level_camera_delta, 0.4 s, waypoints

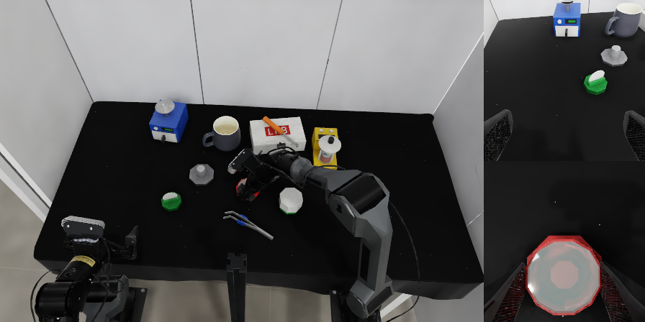R 19 938 575, -34 91 24, 59 0 81, 61. L -297 776 362, 9 52 85, 99 3 -12, 100. Camera 961, 0 81 58, 100 0 0

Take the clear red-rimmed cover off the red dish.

R499454497500499500492
